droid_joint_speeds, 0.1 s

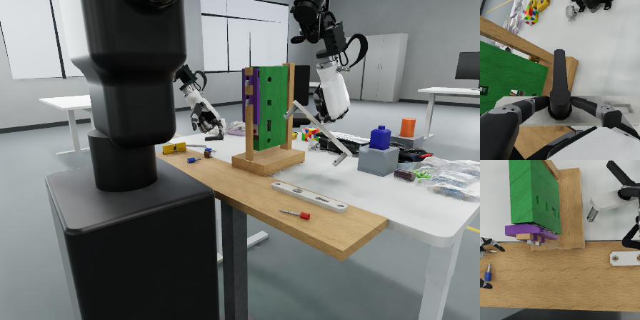R joints 104 -24 -43 75 50 -23 -30, 489 -176 205, 26 72 -64, 36 -69 -63, 22, tips -3 115 203, -4 158 209, -13 120 143, -34 125 145, -52 130 146. L joints -55 53 2 -108 45 2 26, 284 144 122, -35 -67 -65, 90 -5 -43, 94, tips 10 77 206, 12 191 214, 20 120 144, 41 126 145, 59 131 145. Camera -231 -769 348, 55 78 -30, 81 -58 -1

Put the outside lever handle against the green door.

[0.08, -0.16, -0.12, 0.22, 0.81, 0.07, 0.28, 1.00, 0.000, 0.000, 0.000, 0.000, 0.000, 0.000, 0.000, 0.000, 0.000, 0.000, 0.000, 0.000, 0.000, 0.000, 0.000, 0.00, 0.00, 0.00, 0.00, 0.00, 0.00, 0.00, 0.08, 0.000, 0.000, 0.000, 0.000, 0.000, 0.000, 0.000, 0.000, 0.000, 0.000, 0.000, 0.000, 0.000, 0.000, 0.000]
